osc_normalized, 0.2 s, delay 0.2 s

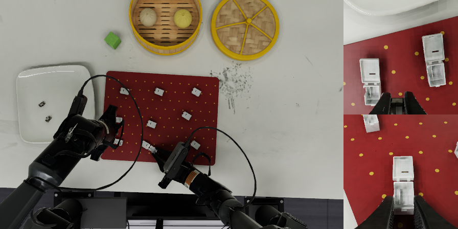R 182 42 16, 43 74 -52, 87 -50 0, 15. L 242 175 61, -2 0 -100, 96 -29 -2, 9. Camera 267 6 696, 5 0 -100, 3 -100 1

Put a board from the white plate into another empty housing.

[0.000, 0.000, 0.000, 0.000, 0.000, 0.000, 1.00, -0.049, -0.119, 0.007, 0.006, -0.003, -0.084, 1.00]
